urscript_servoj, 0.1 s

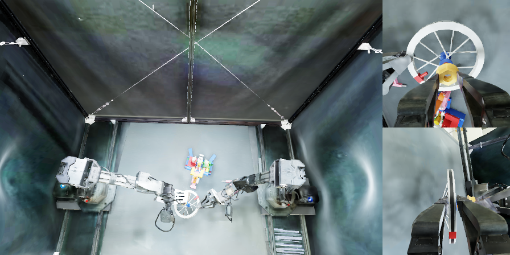R joints -8 12 57 -43 -57 -57, -71 -61 98, -47 83 -30, 14 41 90, 9. L joints -4 6 20 -8 38 95, -50 20 117, -13 -40 -91, 5 91 -41, 23. Camera -202 5 1269, 43 -2 -90, 2 -100 3
servoj([-0.1349, 0.2049, 0.9985, -0.7473, -0.9951, -0.9890]) # right
rq_move(215) # right
servoj([-0.0773, 0.1053, 0.3576, -0.1447, 0.6587, 1.6541]) # left
rq_move(157) # left

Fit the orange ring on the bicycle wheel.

rq_move(255) # right
servoj([-0.0786, 0.1285, 0.3567, -0.1481, 0.6341, 1.6588]) # left
rq_move(255) # left
